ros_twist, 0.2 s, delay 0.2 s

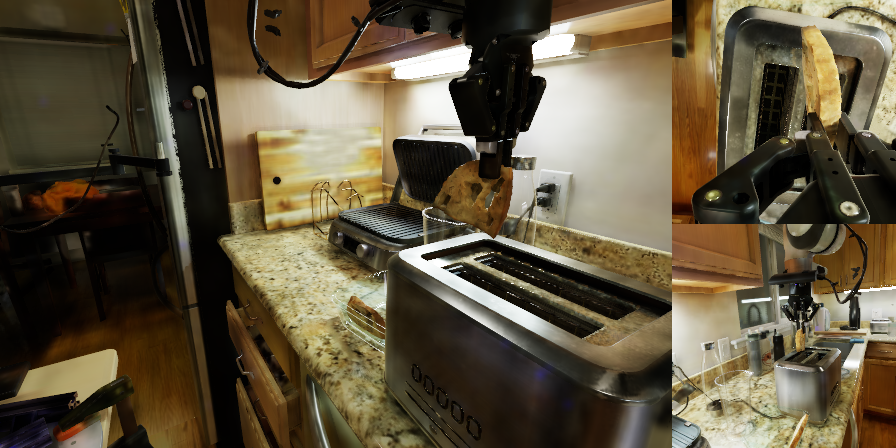R 561 -107 301, 3 -2 -100, 99 14 3, 15. Camera 249 -345 351, 44 84 -30, 88 -47 -2

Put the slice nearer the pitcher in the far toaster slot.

twist: {linear: {x: 0.005, y: -0.051, z: -0.001}, angular: {x: 0.01, y: 0.00, z: -0.05}}
gripper: {position: 0.014}
